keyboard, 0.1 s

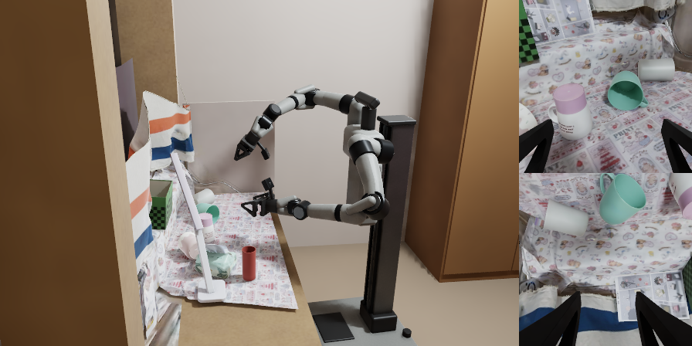R -96 619 1905, -60 79 8, -15 -1 -99, 44. L -40 752 1712, -86 8 51, 51 5 86, 89. Base. Camera 930, 0 34 94, 100 0 0

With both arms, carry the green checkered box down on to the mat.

B 5 0 0.2
